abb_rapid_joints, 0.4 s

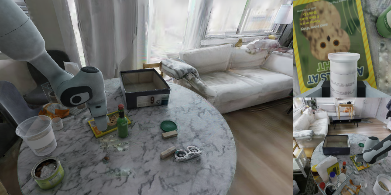R joints 6 31 -8 -127 15 158 62, 546 -27 45, 2 3 -100, -52 -85 -3, 28. Camera 216 -516 568, 69 46 -56, 57 -82 3
MoveAbsJ [6.1,30.8,-7.9,-126.5,14.8,157.6,61.9], vmax, fine, tool0;
g_MoveTo 28.1;

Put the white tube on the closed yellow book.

MoveAbsJ [8.5,35.2,-9.3,-122.1,13.3,156.1,65.5], vmax, fine, tool0;
g_MoveTo 23.4;
